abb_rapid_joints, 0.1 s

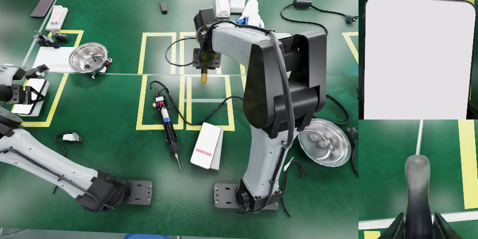R joints 16 126 96 -37 9 18, 497 -81 52, 41 -4 -91, -6 -100 2, 28. L joints 57 145 129 -65 19 56, 331 613 44, 36 -4 -93, -2 -100 4, 73. Camera 53 4 559, 36 3 -93, 3 -100 -2
T_ROB_R: MoveAbsJ [16.5,125.8,96.1,-37.4,9.0,17.7], vmax, fine, tool0;
T_ROB_R: g_MoveTo 28.3;
T_ROB_L: MoveAbsJ [57.3,144.6,129.0,-64.6,19.3,56.5], vmax, fine, tool0;
T_ROB_L: g_MoveTo 73.2;

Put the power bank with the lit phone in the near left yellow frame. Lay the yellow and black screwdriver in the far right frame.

T_ROB_R: MoveAbsJ [17.4,128.0,95.8,-34.7,7.2,16.3], vmax, fine, tool0;
T_ROB_R: g_MoveTo 0.0;
T_ROB_L: MoveAbsJ [58.0,147.3,131.3,-63.8,17.7,56.4], vmax, fine, tool0;
T_ROB_L: g_MoveTo 32.5;
